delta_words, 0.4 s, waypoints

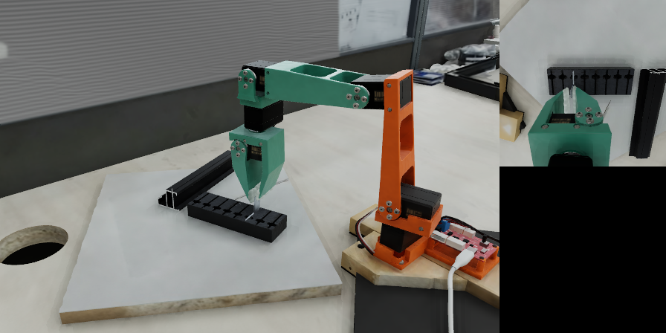R 1 238 468, 1 100 2, -86 0 51, 2. Camera 298, 0 42 91, 100 1 0

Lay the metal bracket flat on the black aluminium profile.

R up 6 away 1 tipleft 1 close 2
